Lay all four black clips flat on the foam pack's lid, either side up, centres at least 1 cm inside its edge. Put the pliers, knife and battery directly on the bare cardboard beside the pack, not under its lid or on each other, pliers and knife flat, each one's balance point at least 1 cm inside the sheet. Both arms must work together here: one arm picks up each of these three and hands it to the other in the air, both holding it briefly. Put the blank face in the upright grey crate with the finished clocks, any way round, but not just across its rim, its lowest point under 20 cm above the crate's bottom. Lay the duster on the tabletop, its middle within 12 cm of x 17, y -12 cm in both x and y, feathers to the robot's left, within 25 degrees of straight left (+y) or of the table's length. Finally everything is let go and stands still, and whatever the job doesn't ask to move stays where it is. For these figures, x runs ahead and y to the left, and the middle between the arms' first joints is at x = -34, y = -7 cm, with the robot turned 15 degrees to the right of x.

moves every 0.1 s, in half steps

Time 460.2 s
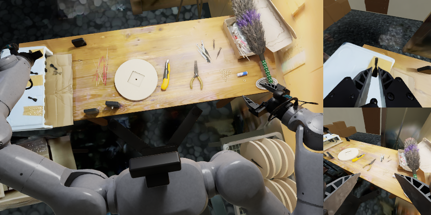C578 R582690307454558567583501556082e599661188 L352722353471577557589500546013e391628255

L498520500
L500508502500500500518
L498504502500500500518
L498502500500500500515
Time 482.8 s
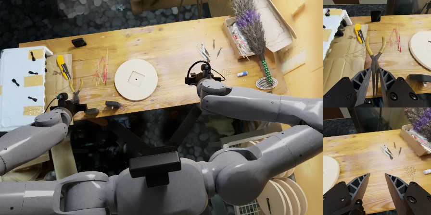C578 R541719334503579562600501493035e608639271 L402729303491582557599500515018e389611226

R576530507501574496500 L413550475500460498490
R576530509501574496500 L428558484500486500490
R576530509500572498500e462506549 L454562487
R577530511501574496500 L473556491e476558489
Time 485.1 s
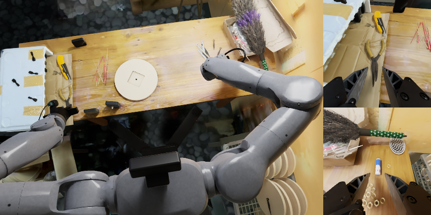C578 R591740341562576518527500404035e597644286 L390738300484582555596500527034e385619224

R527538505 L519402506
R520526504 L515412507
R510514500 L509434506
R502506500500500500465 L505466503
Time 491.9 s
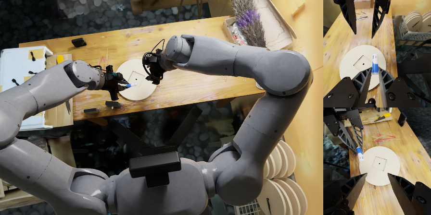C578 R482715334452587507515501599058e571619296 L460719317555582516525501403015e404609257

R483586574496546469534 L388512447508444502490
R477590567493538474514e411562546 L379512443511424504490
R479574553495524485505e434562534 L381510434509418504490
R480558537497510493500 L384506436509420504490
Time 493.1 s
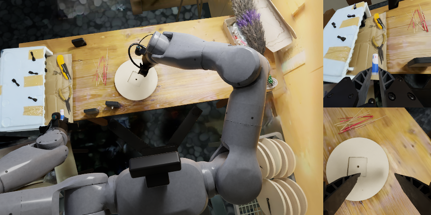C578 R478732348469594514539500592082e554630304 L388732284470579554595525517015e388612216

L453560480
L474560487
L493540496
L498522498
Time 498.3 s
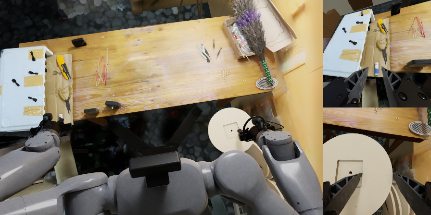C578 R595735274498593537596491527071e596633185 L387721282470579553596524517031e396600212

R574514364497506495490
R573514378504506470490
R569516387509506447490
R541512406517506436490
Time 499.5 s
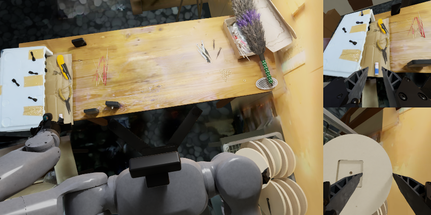C578 R618762230570548553549414514071e564658166 L387721282470579553596524517031e396600212

R501590506
R501570506
R501556506
R501534506
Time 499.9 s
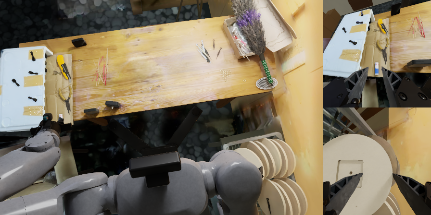C578 R617776231570548553549414513071e564671170 L387721282470579553596524517031e396600212

R503518505
R503506505502500498514
R502502502500500498512
R502500502500500498510
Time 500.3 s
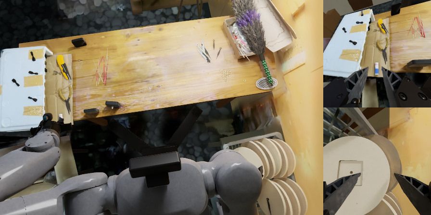C578 R618777231570547553548413513081e564673170 L387721282470579553596524517031e396600212

hold
hold
hold
hold
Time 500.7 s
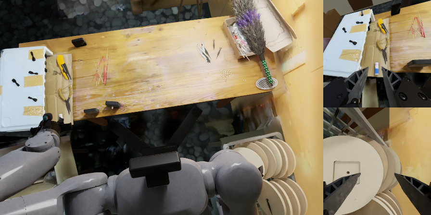C578 R618777231570547553548413513082e564673170 L387721282470579553596524517031e396600212

hold
hold
R487480491
R475462483
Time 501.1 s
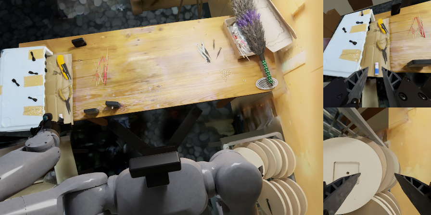C578 R616775231570546554548413512082e563670169 L387721282470579553596524517031e396600212

R471422484499500506500
R473390491498498512500
R503370507497496518500
R529368518496494522500
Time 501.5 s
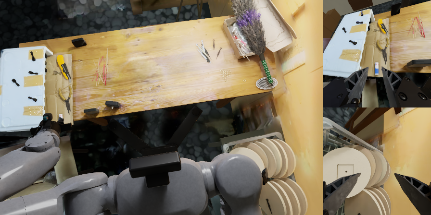C578 R614755231564554554557419513082e564649166 L387721282470579553596524517031e396600212

R560380545497490526500
R581398557495490527500
R566406589495488527500
R540414608496486530500
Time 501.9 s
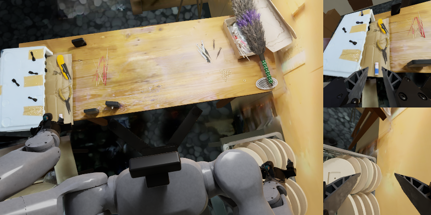C578 R627735244548568555573434517082e574626172 L387721282470579553596524517031e396600212

R508426626498486530500
R492434631497488528500
R479438637498488528500
R479438638499490526500e557510534
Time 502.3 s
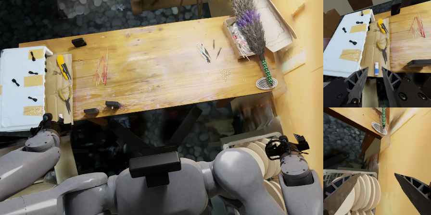C578 R626723269529578555585452522082e585620180 L387721282470579553596524517031e396600212

R479442638499490526500e568526540
R479442645500490529500
R483462646500492529464
R483482649502492529464
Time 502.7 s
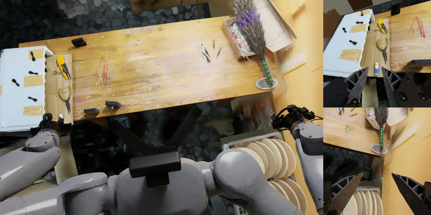C578 R623714296510583555592471526060e600626192 L387721282470579553596524517031e396600212

R480508651500492531477
R482524651500492531495
R479532649500494529500
R481534647499496526500
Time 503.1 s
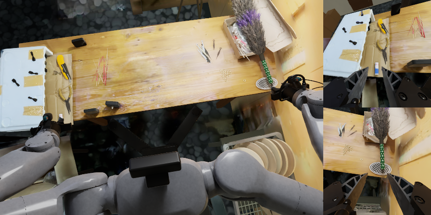C578 R621718324492583555596491528046e615637216 L387721282470579553596524517031e396600212

R480534643500494520500
R480534641499496514500
R480530612500498508500
R481524588
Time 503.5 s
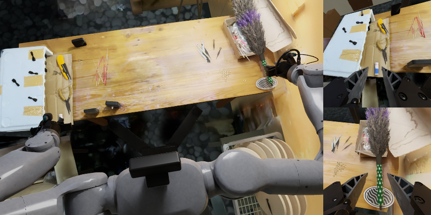C578 R619724348484582555596499529046e618644239 L387721282470579553596524517031e396600212

R489514545
R493504517
hold
hold
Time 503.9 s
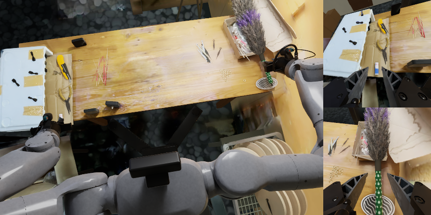C578 R618725352484582555596499530046e618646245 L387721282470579553596524517031e396600212

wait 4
R494516519500496502500
R492532539500492502500
R488544542498494500500
R487548536
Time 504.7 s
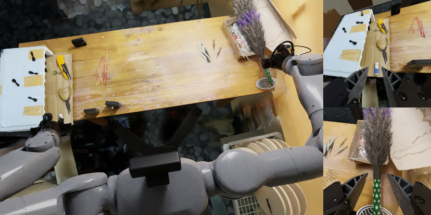C578 R617731359481582555595500532046e616649252 L387721282470579553596524517031e396600212

R489534522
R494522511
R499510504500500500460
R500506500500500500460
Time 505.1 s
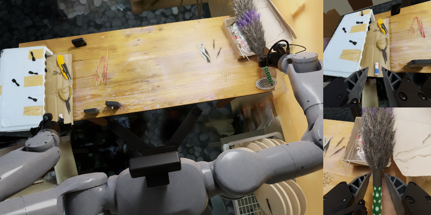C578 R616734361481582554594500533024e615650256 L387721282470579553596524517031e396600212

R500504498500500500468
R500504498500500500484
R500502498498500498486
R500502498498500498487
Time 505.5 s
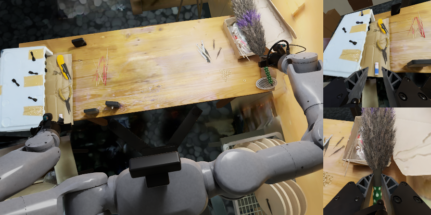C578 R616734361481582554595500533013e615650256 L387721282470579553596524517031e396600212

R500502500500500500488
R500500500500500500488
hold
hold
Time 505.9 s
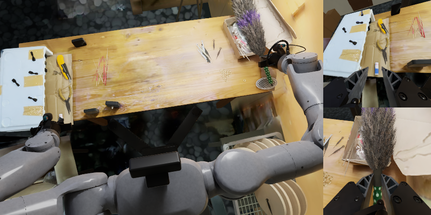C578 R616734361481582554595500533013e615650256 L387721282470579553596524517031e396600212

hold
hold
R498478500
R498456500500498500490
R479420502502484500490
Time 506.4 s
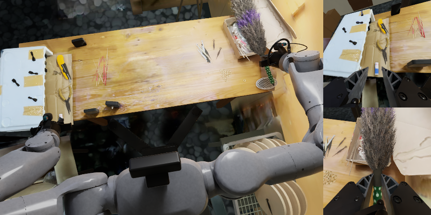C578 R615730360480583552594500535013e616649254 L387721282470579553596524517031e396600212

R461396500504472501490
R414418499505454503490
R383452493504442503490
R362482487502438502490
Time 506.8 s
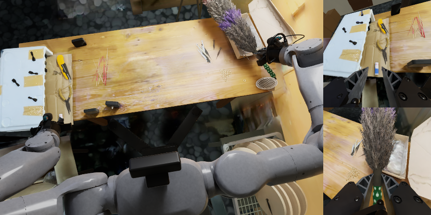C578 R598718357464583543576500565013e616648254 L387721282470579553596524517031e396600212

R358490488502440502490
R356498486502440502490
R354500487502440502490
R354502485500440500490
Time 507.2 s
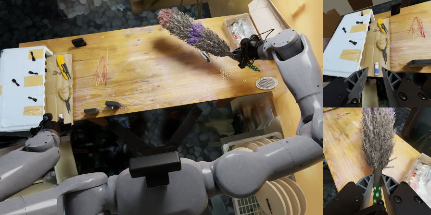C578 R570717354449582524543500590013e612650263 L387721282470579553596524517031e396600212

R354502483500440500490
R352500483502440502490
R354500483500440502490
R356502484500440502490
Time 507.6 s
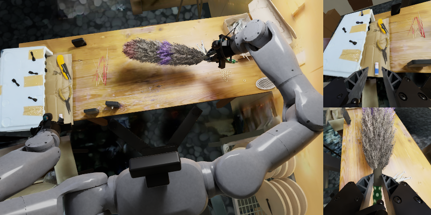C578 R542718350443582501502500600013e604652277 L387721282470579553596524517031e396600212

R354500485500442502490
R356510484500450500490
R358520484502456500490
R383544483500472500490
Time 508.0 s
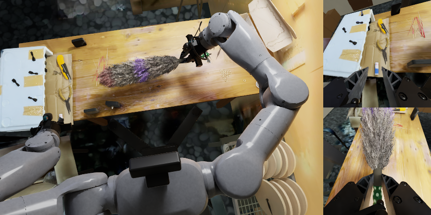C578 R516721347445582484470499595013e589654292 L387721282470579553596524517031e396600212

R407562486498486500490
R443580489e455524524
R463586493e464528515
R485574495
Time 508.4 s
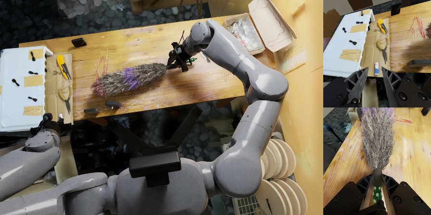C578 R505736346446582481466500594013e580659297 L387721282470579553596524517031e396600212

R495558497
R498536498
R498520500
R498508500500500502530
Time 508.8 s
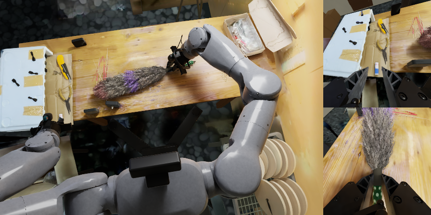C578 R504742345446582480466500594016e578662297 L387721282470579553596524517031e396600212

R500504500500500502530
R500502500500502500522
hold
hold
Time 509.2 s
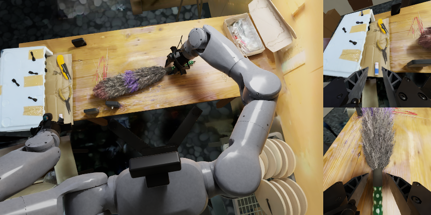C578 R504743345446582481466500594041e578662297 L387721282470579553596524517031e396600212

hold
R507480504
R513460505
R522430511
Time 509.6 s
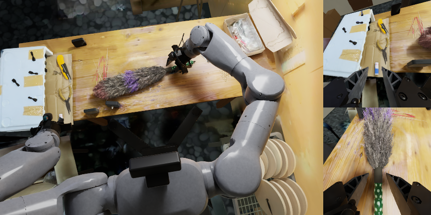C578 R506738345446582480466501594041e580660297 L387721282470579553596524517031e396600212

R526412513
R522422514
R516440511
R509470504
